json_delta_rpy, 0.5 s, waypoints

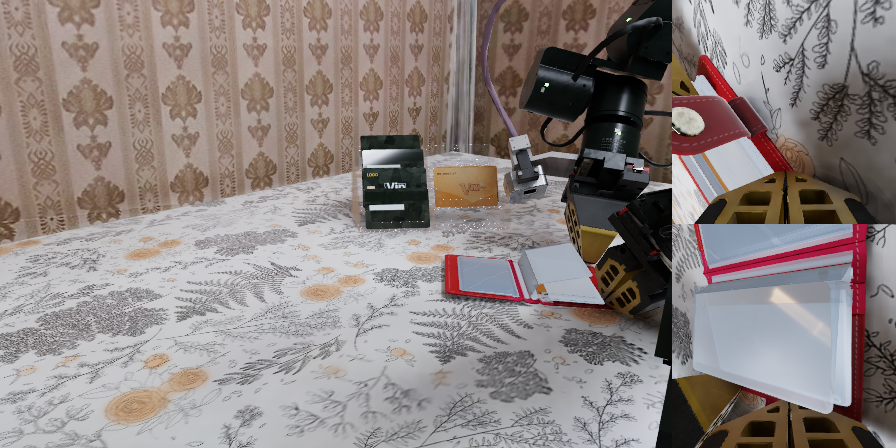R 205 -27 30, -17 55 -82, 43 -71 -56, 0. L 156 27 13, 60 -18 -78, -75 21 -63, 0. Camera -8 536 228, 69 -65 -30, -69 -73 0

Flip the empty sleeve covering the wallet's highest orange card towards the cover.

{"right": {"position": {"x": 20.8, "y": 8.2, "z": -8.9}, "rotation": {"roll": -1.0, "pitch": -0.7, "yaw": -0.4}}, "left": {"position": {"x": -2.8, "y": 4.0, "z": -7.2}, "rotation": {"roll": 1.7, "pitch": 1.0, "yaw": -0.5}}}
